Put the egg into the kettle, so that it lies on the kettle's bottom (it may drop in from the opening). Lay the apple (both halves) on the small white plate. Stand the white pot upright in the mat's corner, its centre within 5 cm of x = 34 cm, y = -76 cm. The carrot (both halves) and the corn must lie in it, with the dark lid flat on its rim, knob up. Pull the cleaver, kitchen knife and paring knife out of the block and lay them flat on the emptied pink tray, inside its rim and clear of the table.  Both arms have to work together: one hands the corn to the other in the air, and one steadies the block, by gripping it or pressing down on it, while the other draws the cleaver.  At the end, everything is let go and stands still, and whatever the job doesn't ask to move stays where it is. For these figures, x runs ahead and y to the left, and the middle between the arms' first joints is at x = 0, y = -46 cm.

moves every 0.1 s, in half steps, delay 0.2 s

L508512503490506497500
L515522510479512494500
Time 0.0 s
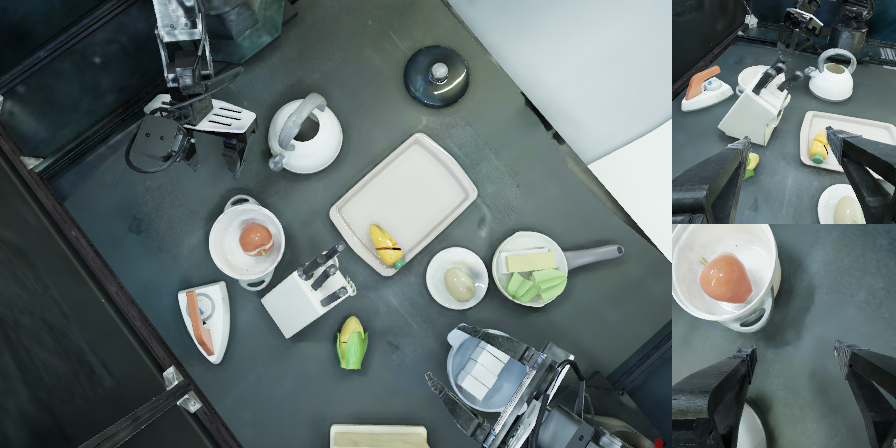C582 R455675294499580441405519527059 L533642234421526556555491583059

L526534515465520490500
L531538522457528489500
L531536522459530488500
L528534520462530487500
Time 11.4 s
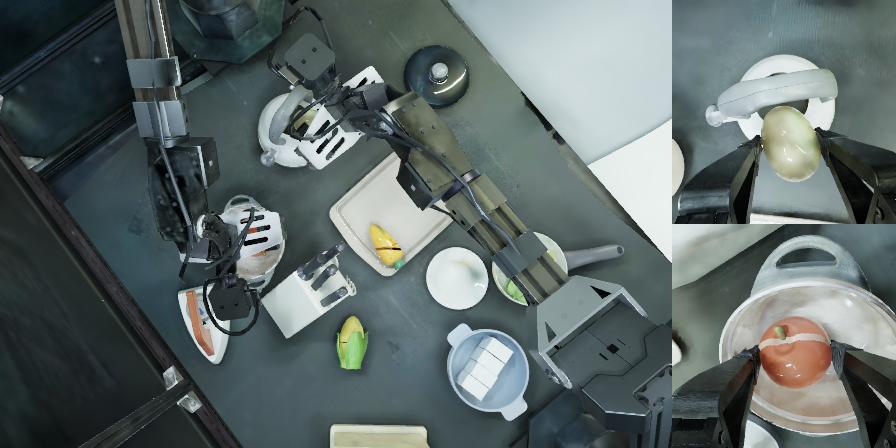C582 R470687270521598500404521484051 L492669313451583528563511577041

R480394484492502501490
R477380487492504501490
R482394514496510499490
R485414539500516497490
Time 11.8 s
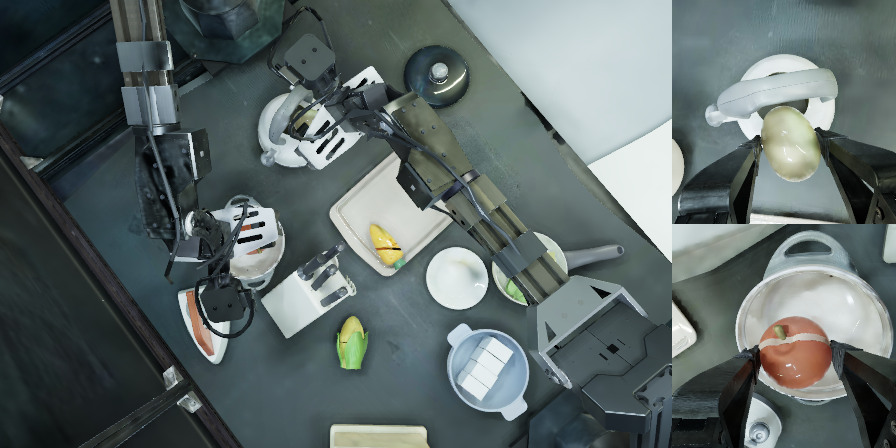C582 R469675270522598500404521484051 L493669313451583528563511577041

R471454579498532496490
R455490615498546493490
R448514630495554493490
R452524635495556493490
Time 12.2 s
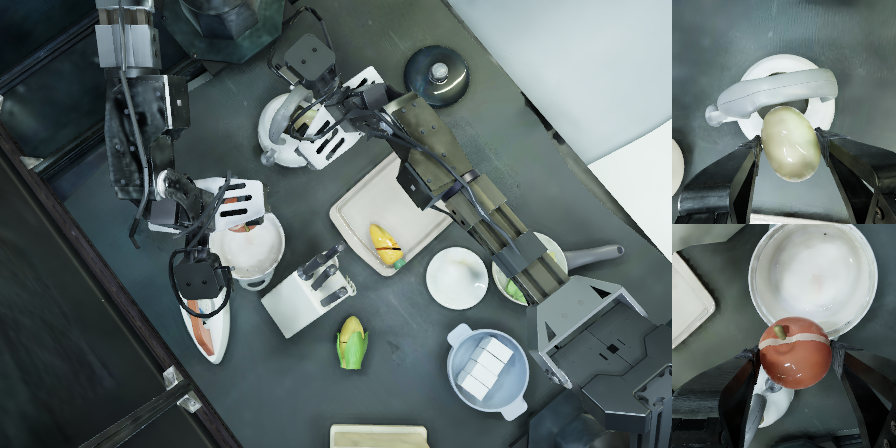C582 R466667283524597497403524499051 L493669313451583528563511577041

R467532639496552492490
R475538641498550493490
R489544639498546493490
R498548638499542494490
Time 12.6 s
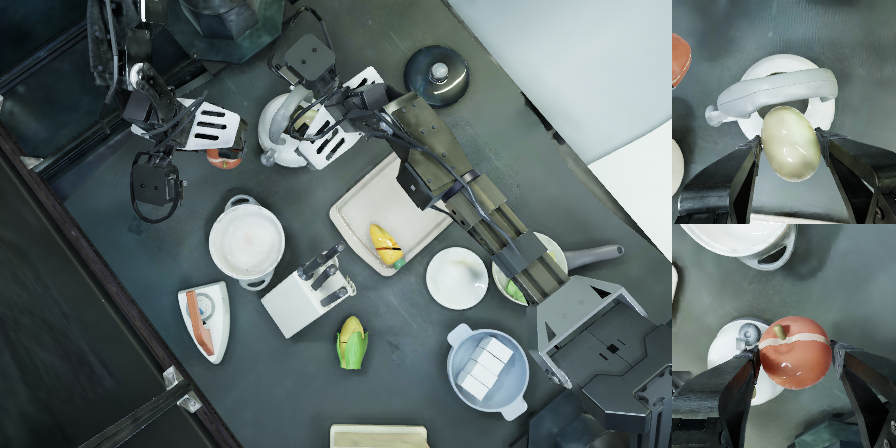C582 R459672308525596487409528529051 L493669313451583528563511577041

R507552607501534496490
R513556577501526496490
R517552536502516497490
R519548512501508498490
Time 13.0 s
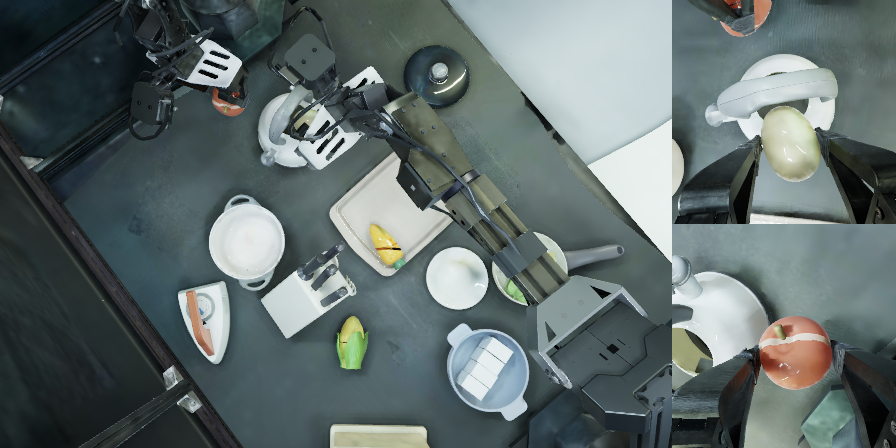C582 R461680328525595480418531548051 L493669313451583528563511577041

R512532501
R506518502
R500510503
R500506503
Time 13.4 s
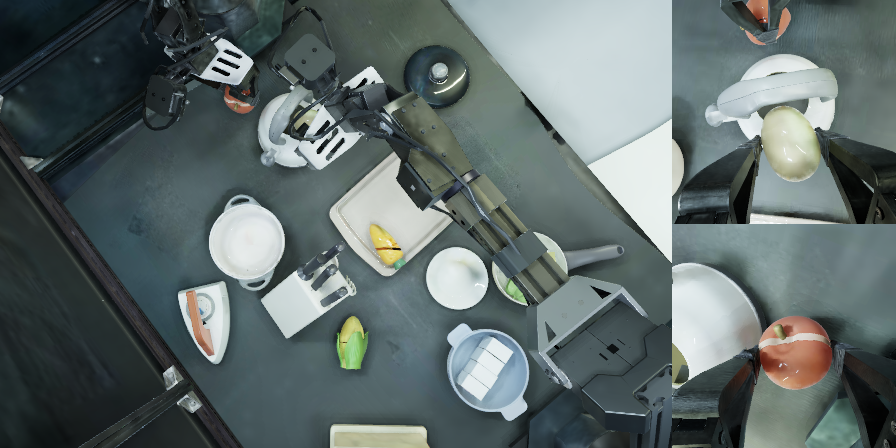C582 R463685329524594478420532550051 L493669313451583528563511577041

R501506506
R501506506
R500504503
hold
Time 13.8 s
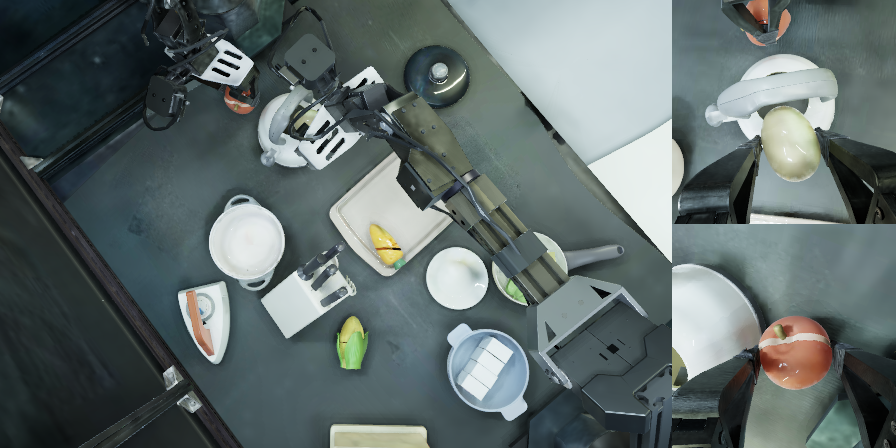C582 R463686329524595479420532550051 L493669313451583528563511577041

hold
hold
hold
R505500497
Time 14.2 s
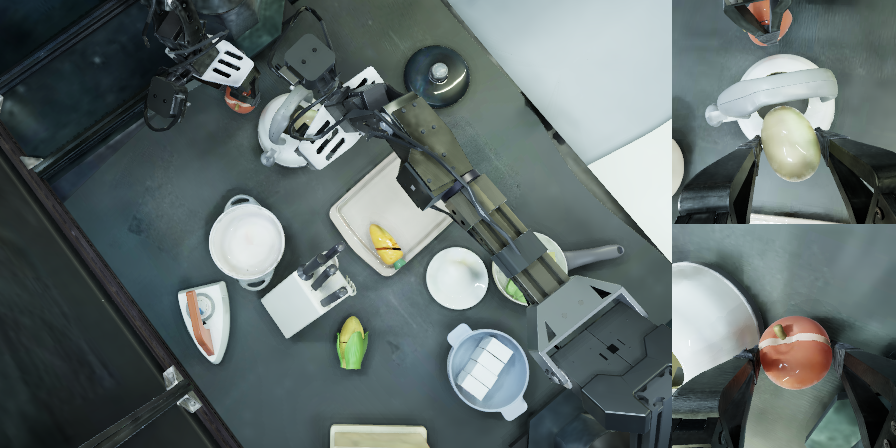C582 R463686329525595480420532551051 L493669313451583528563511577041

R511500493
R513500490
R513500487
R512498484
R512496481
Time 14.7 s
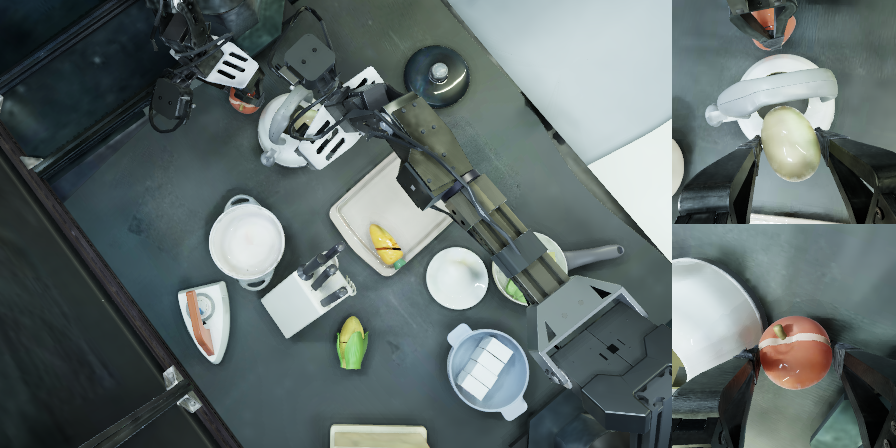C582 R465687329525595481420531551051 L493669313451583528563511577041

R513496480
R513494477
R515494478
R513494480
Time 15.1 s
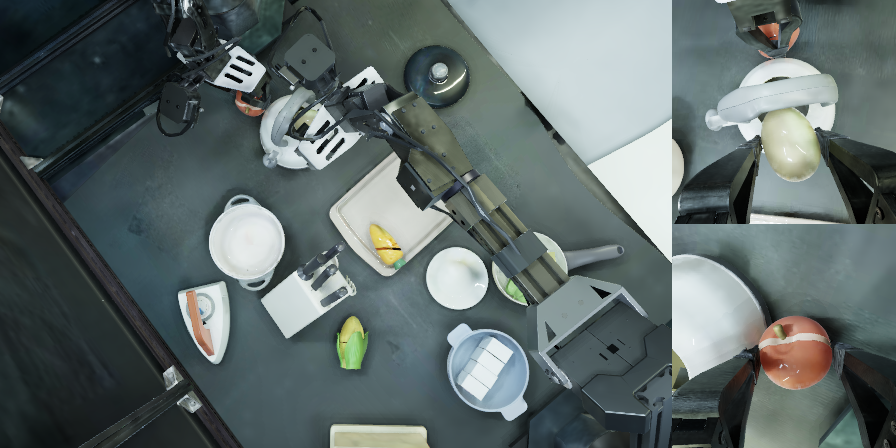C582 R468688328525595481420531551051 L493669313451583528563511577041

R506494482
R502494484
R501494486
R500492487
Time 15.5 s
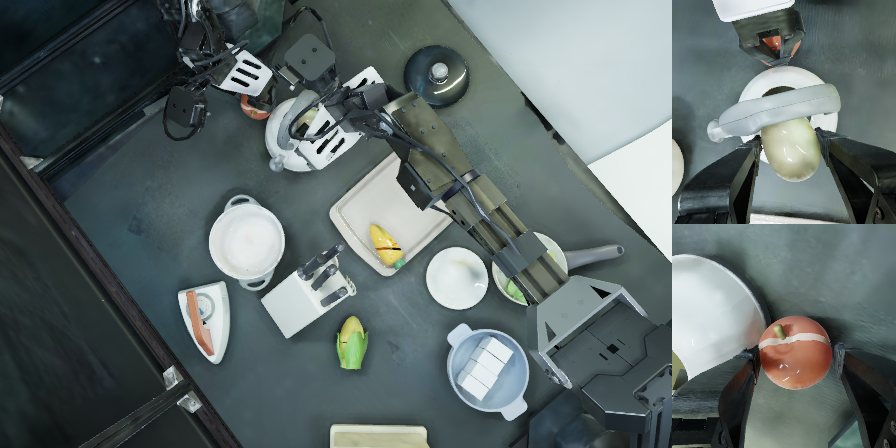C582 R469688327525595481420531551051 L493669313451583528563511577041

R500492487
R500492487
R500494490
R501496493
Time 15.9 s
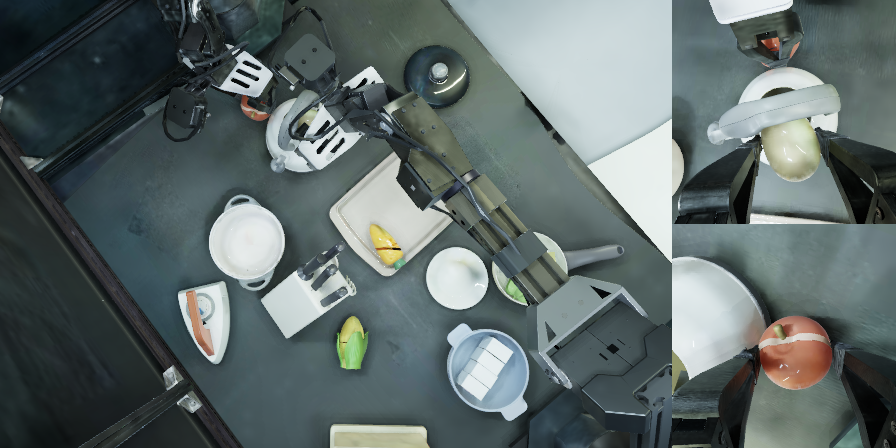C582 R469687326525595481420531551051 L493669313451583528563511577041

hold
hold
hold
hold
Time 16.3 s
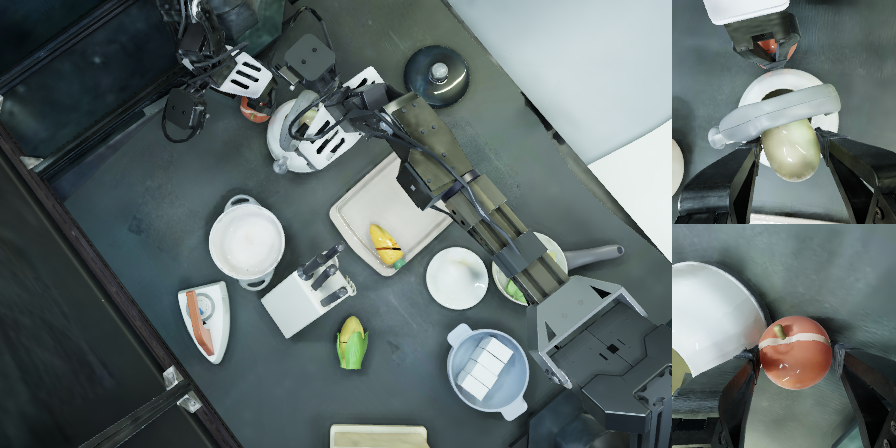C582 R469687325524595480420532551051 L493669313451583528563510577041

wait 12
L499504502
L499512502
L500510500
L500510500
L500510500
L500510500
R504500498 L500508500
R507500495 L502508501
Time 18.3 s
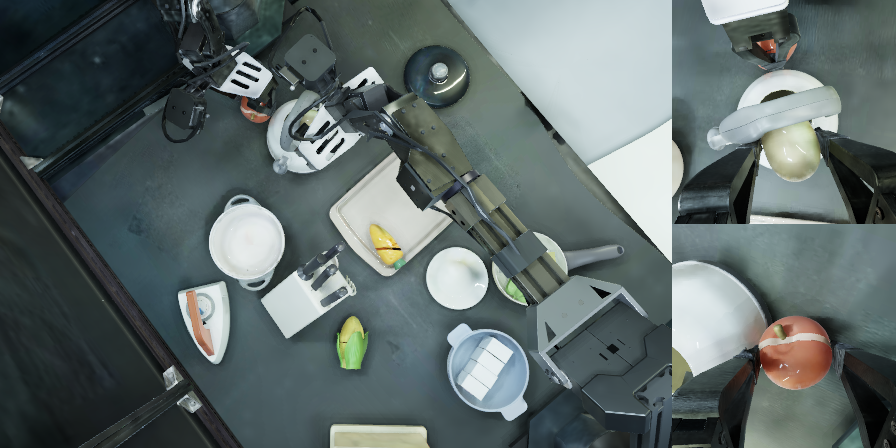C582 R469687325524595480420532551051 L492670313451583528563511577041

R507500495 L500508500
R505500497 L500506500
L500508500
L500508500
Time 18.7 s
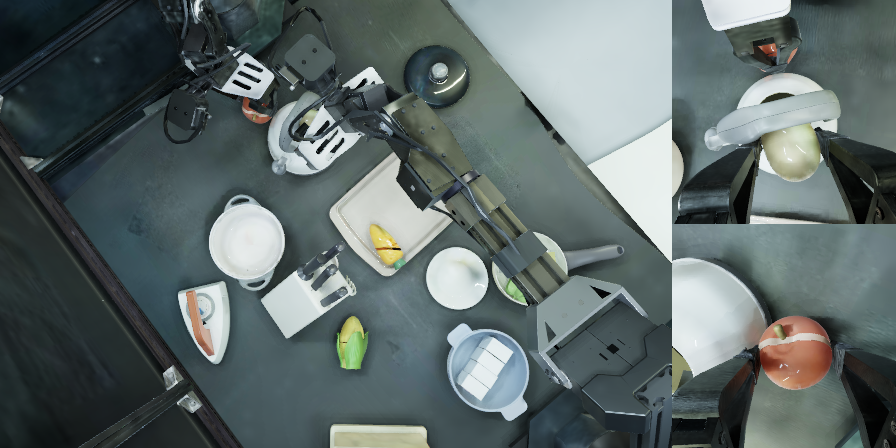C582 R470687325524595480420532551051 L492669313451582529563511577041

L501506498
L500506500
L500504500
L500504500
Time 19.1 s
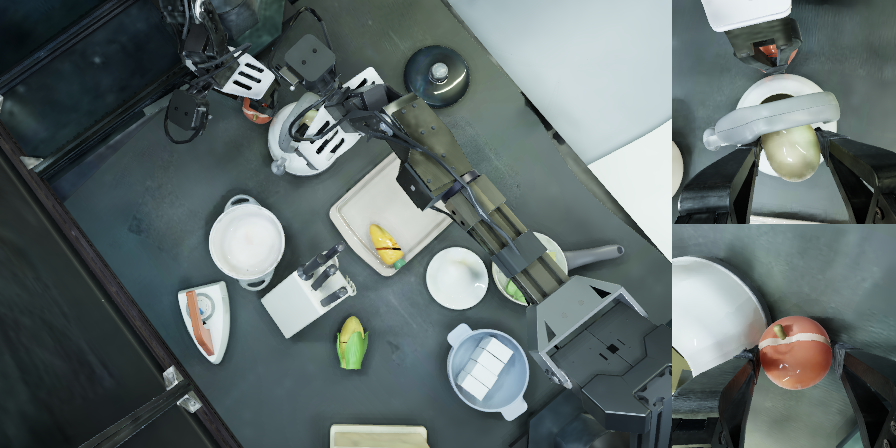C582 R470687325525595480420532551051 L492670313451582528563511577041

hold
hold
hold
hold
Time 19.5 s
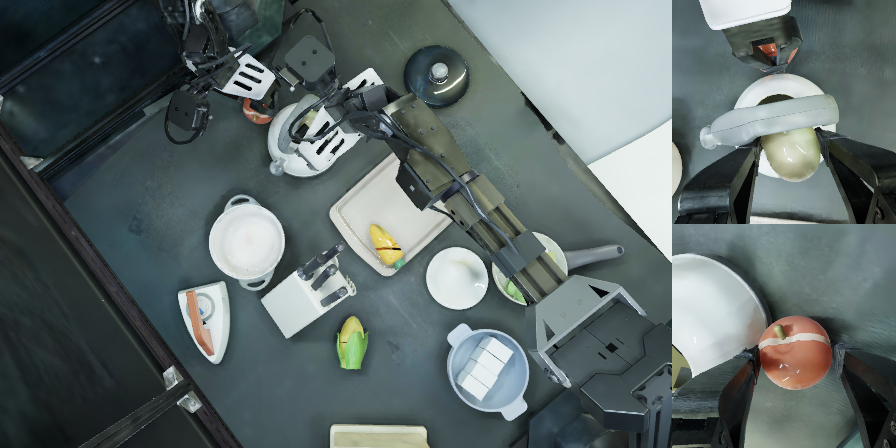C582 R470687325525595480420532551051 L492670313451583528563511577041

hold
L500498500500500500514
L500498500500500500507
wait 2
L509490505502502501500
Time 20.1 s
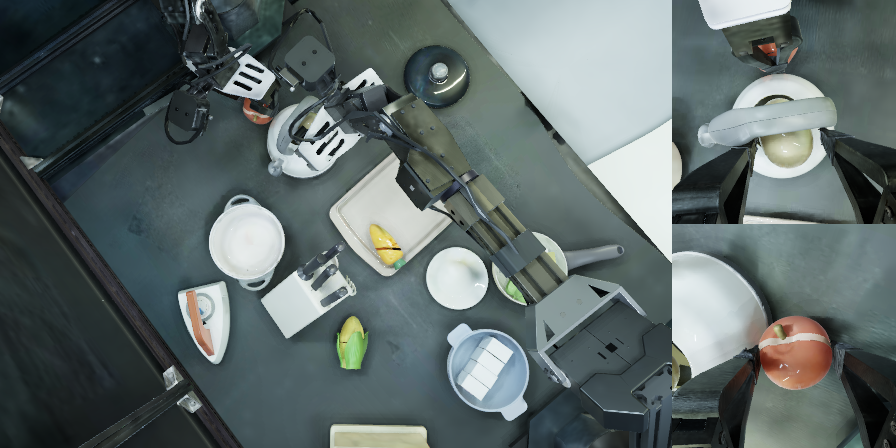C582 R470687325525595480420532551051 L492670313451583528563511577048

L520482510
L541476497
L560472482
L586470466504512501500
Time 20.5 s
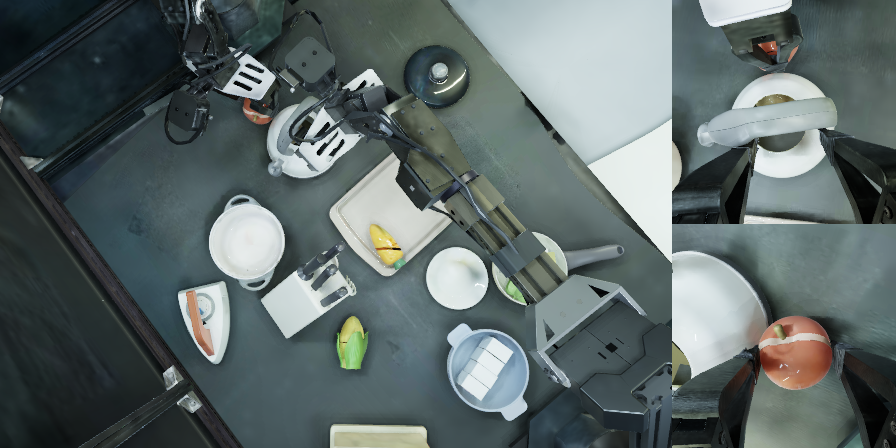C582 R470687325524595479420532551051 L494671312452583527562511578048

L600476451503518500500
R498470499500494500490 L619474446503528500500
R500442500498486503490 L637472445502536497500
R501398498495474506490 L649470450504540498500
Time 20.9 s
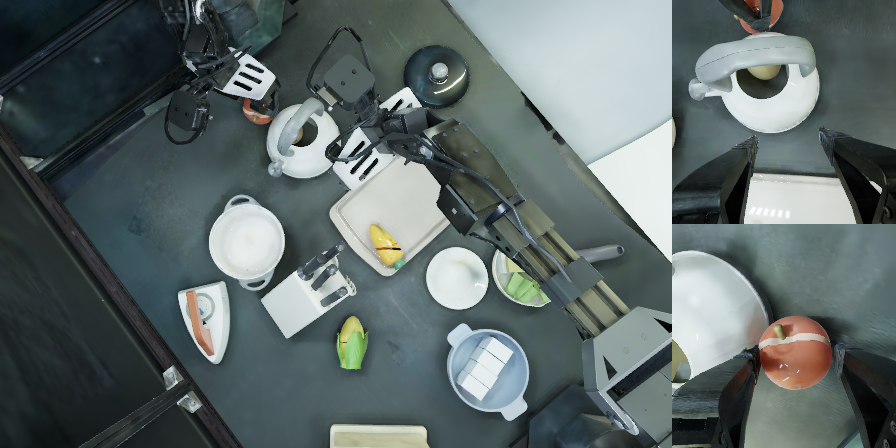C582 R470686324525595480419532549051 L509668304455583531568510572048

R504370495493466509490 L652474449505540497500
R522358482491458511490 L652478449504540495500
R539360470490452513490 L652482447504540495500
R570392443489448514490 L651484444502540494500
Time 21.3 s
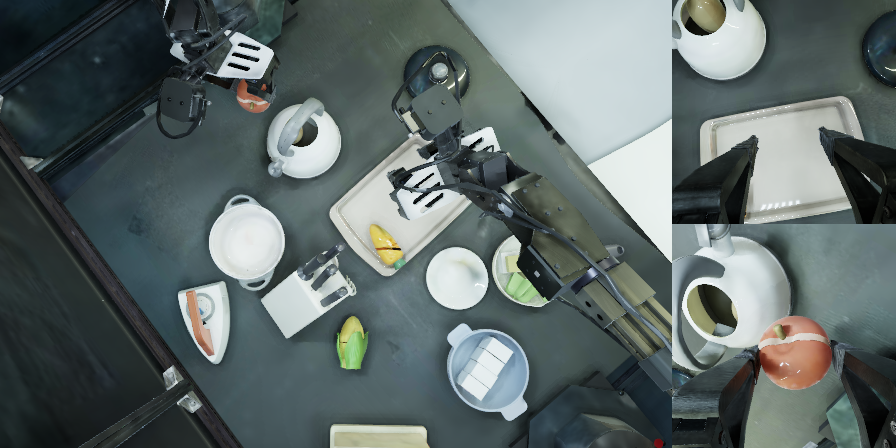C582 R472666323524595481410529533051 L533663294465583543584508554048

R591424424489446514490 L650486445501540496500
R609464413490448515490 L651488444501538496500
R614486407490452513490 L651492444501538496500
R618500405489454511490 L651492441499540494500
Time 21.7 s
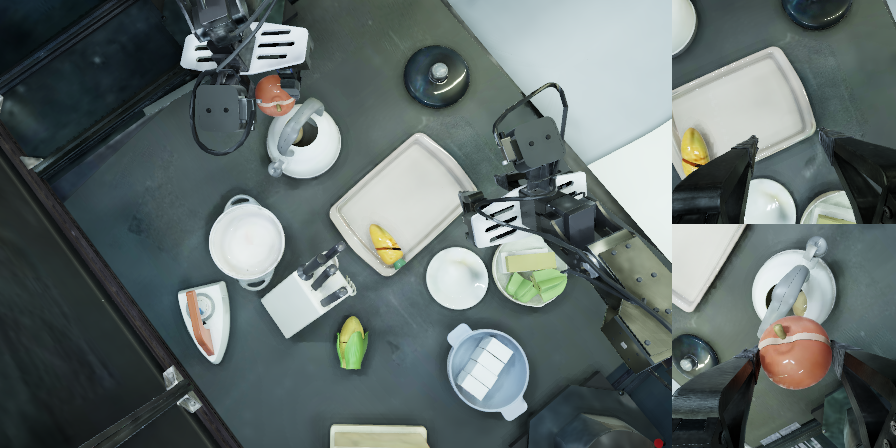C582 R486651311522596483402522501051 L558658284477582552594506532048

R620504403489454511490 L650494440498540493500
R621508405487452513490 L650496440498540493500
R620508406486450512490 L648500438497540495500
R618512405486448512490 L647500440497542498500
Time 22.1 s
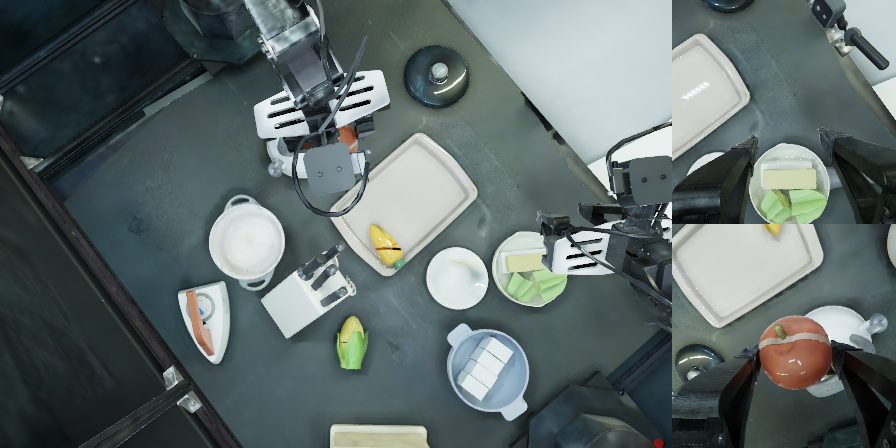C582 R507653294519597485405514472051 L583653275491581558599504510048

R616516405486448512490 L642500439497540498500
R608526405487452510490 L614504450495532496500
R606534405487454510490 L585508460494524498500
R598544404488456509490 L544516476493512499500
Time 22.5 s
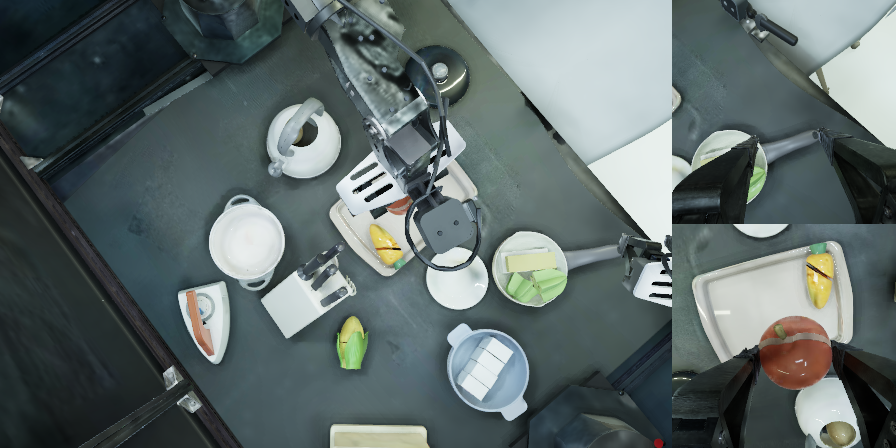C582 R528659277516597484418504443051 L608650265507580560599502486048

R594550404488460509490 L520520488493506502500
R576550420489470504490 L505520494493502502500
R558550439490478503490 L505520494494502501500
R534530460493488499490 L507520495493502499500
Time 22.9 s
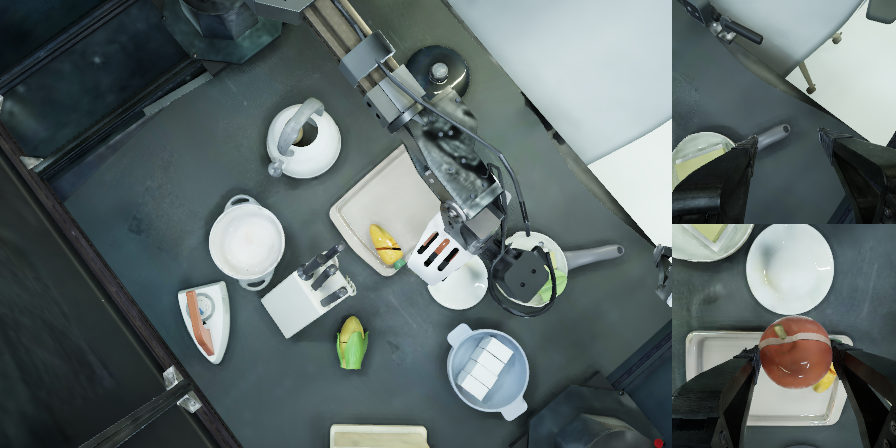C582 R544672261513598484435497424051 L612649263509580559598502482048

R519516476494494498490 L507522495493502499500
R511490486492498497490 L505516497494502501500
R506476489494498495490 L502510497
R505468494495498496490 L503506500
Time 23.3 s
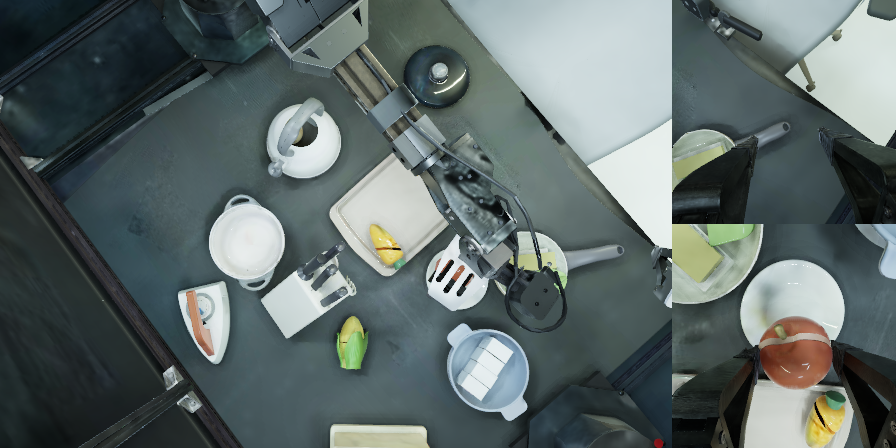C582 R548682257513598484439495421051 L613651262510581558598501482048

R505466494495500496490 L500504500
R502468494495500496490
R505466497494498495490
R502468494495500496490
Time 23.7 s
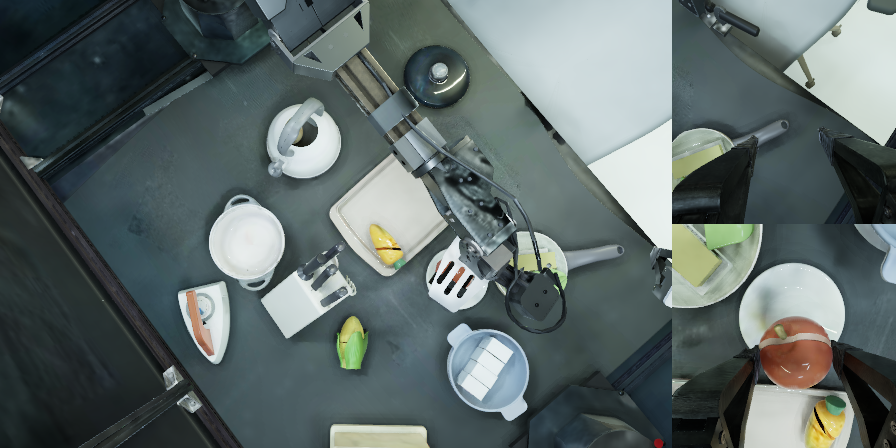C582 R548682257513598484439495421051 L613652262510582557598501481048

R501470496
R501474496
R504480498
R500488497
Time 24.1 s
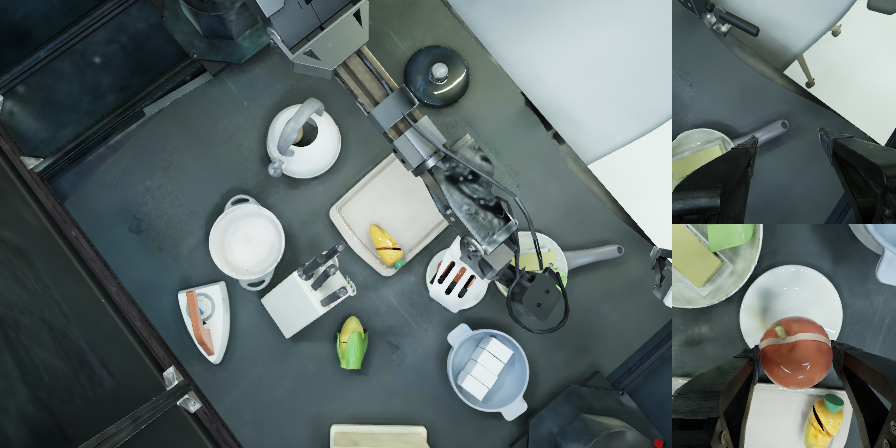C582 R549680256514598483439495421051 L613652262510582557598501481048

R500494497
hold
hold
hold
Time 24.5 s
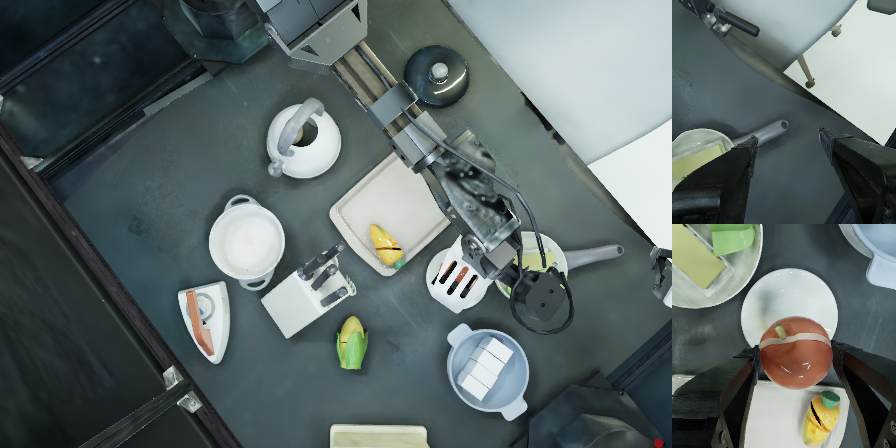C582 R549678256514597482439494421051 L613652262510582557598501481048

R504514498
R505528494
R506542492
R506558492502498501490
R503564492
R504560495
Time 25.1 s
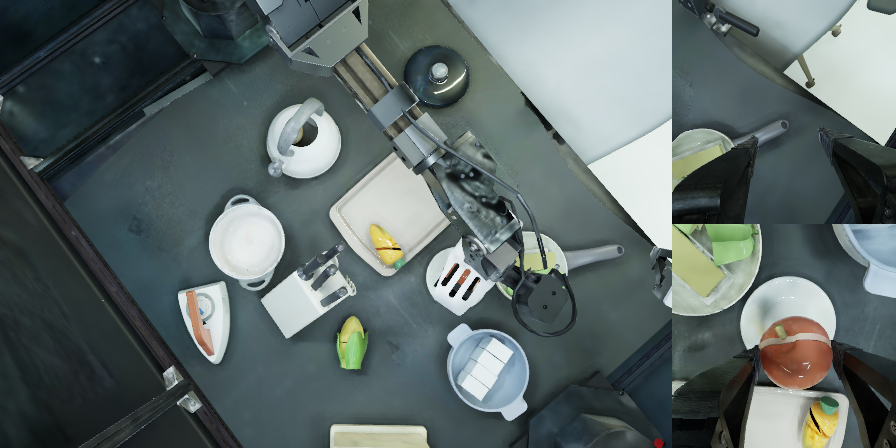C582 R550680254516597480439494421051 L613652262510582557598501481048

R501546498
R499534502
R498530503
R499526502
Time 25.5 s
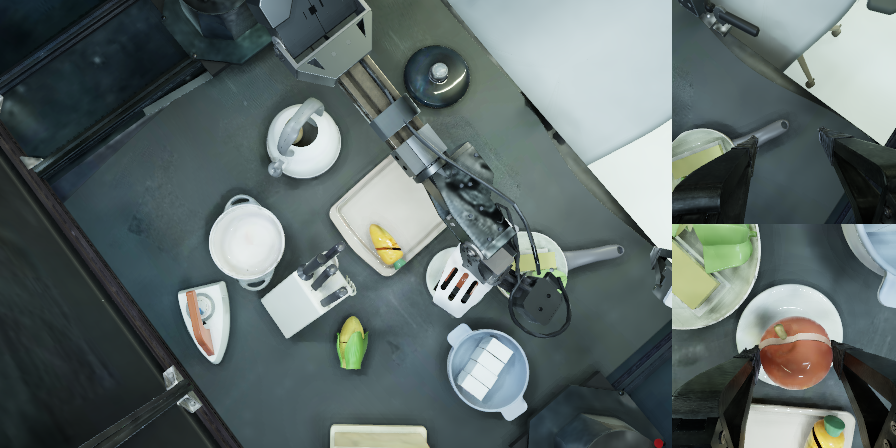C582 R551684254516597480439494421051 L613652262510582557598501481048

R496526502
R498528503
R498520503
R499512502
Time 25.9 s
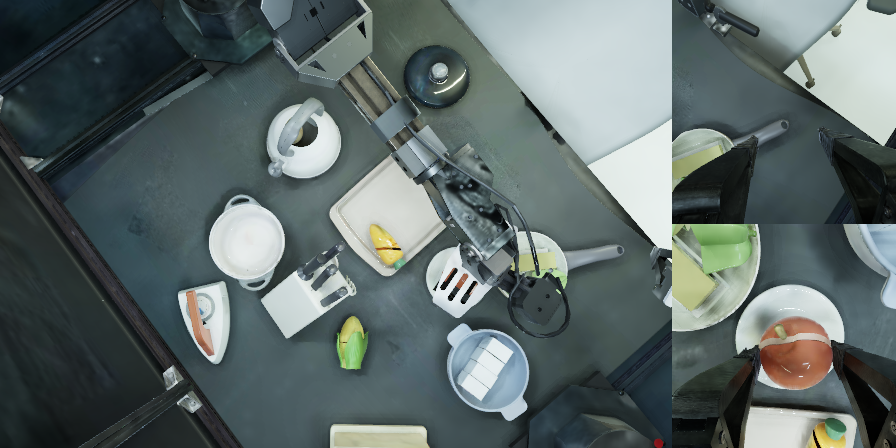C582 R551686254516597481439494421051 L613652262510582557598501481048

R499508502
hold
hold
hold
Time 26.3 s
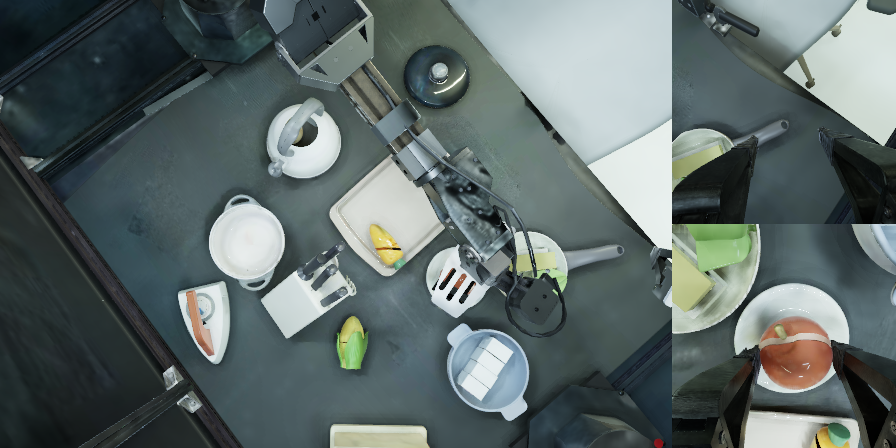C582 R551687254515597481439494421051 L613652262510582557598501481048

R497502500499500502514
R497502500499500502509
R496496505502500501507
R494490508
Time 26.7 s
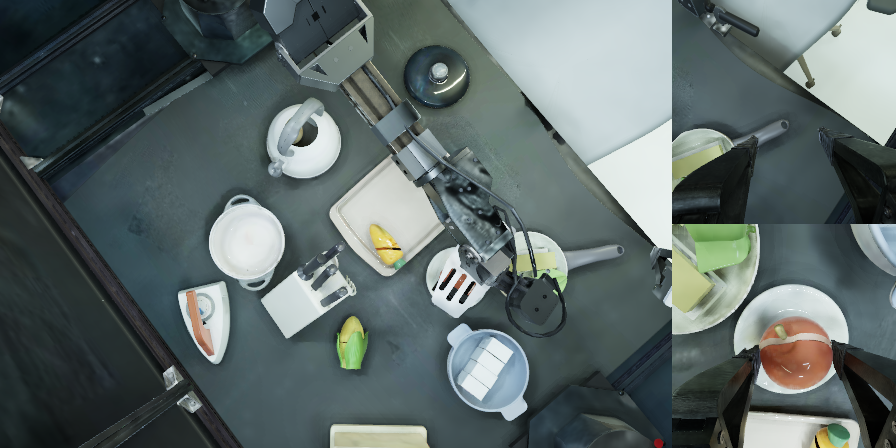C582 R551687253515597481440494421058 L613652262510582557598501481048

R490466513
R489438514
R465414526496512502489
R439406536493524505489
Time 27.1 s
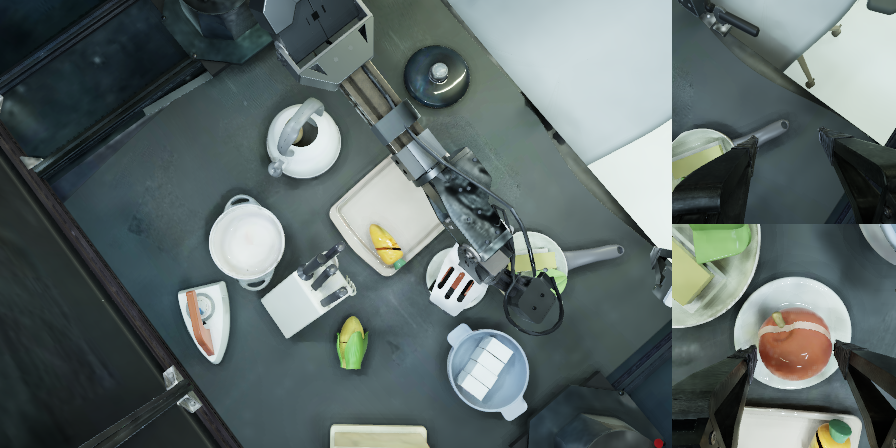C582 R549685255514598483440495421058 L613652262510582557598501481048

R405418552493538509494
R387432566492544514500
R390464556493542512500
R404492544493536512500
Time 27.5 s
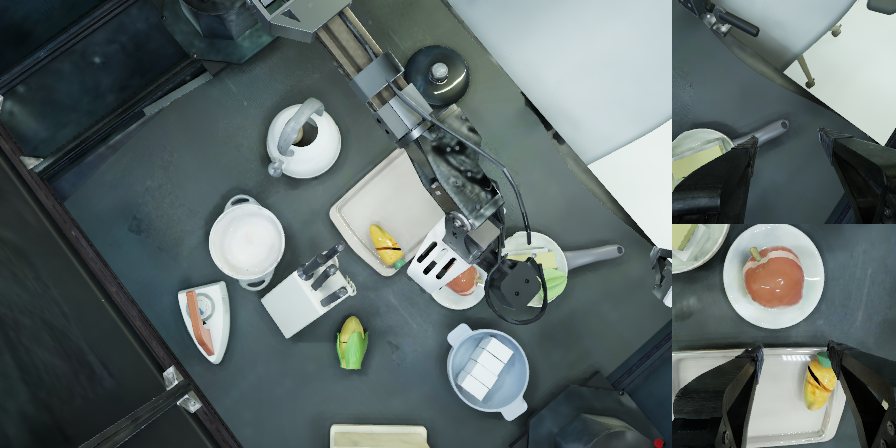C582 R535673264504598479425489435048 L613652262510582557598501481048

R440518521497520508500
R468526502498508503500
R482516494
R488506493
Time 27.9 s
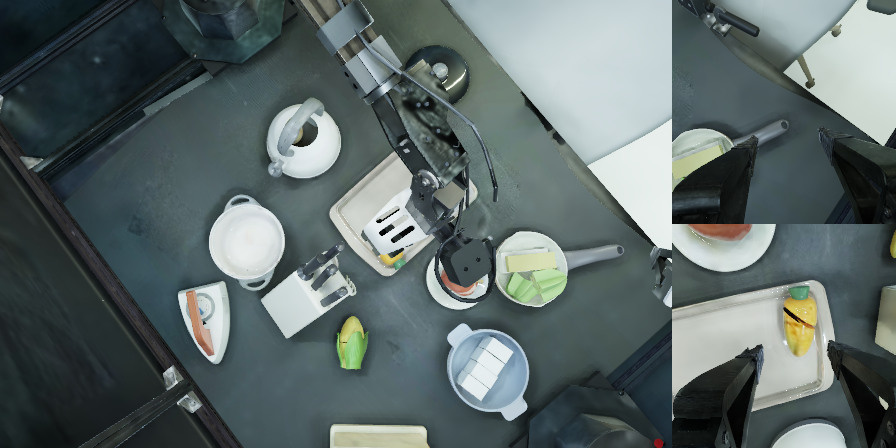C582 R525675270497597477418484446048 L613652262510582557598501481048

R490502497
R491502498
R491502498
R491500498
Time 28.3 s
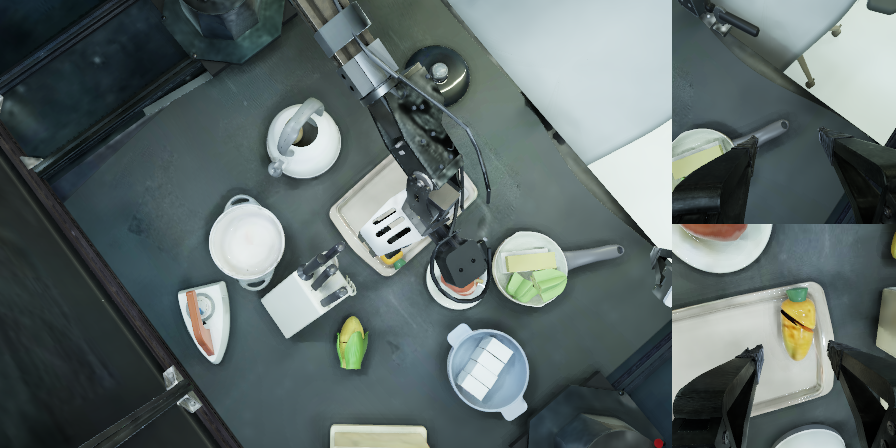C582 R525675269497597476417484446048 L613652262510582557598501481048

R491500498
R494500498
R496498499
hold
